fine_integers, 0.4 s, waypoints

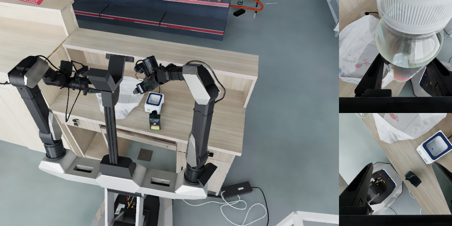R 272 -35 314, 36 56 -75, 78 -62 -9, 87. L 295 210 260, 41 -77 -49, -87 -49 2, 57. Camera -519 -312 1112, 63 11 -77, 18 -98 0
27159,-3502,31445,-23866,-10923,-8371,8691,29496,20977,25980,20185,-11700,11612,5657

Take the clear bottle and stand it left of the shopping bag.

27077,-5463,27035,-27669,-6182,-6297,8246,33783,34653,25973,23235,-7653,13635,1608
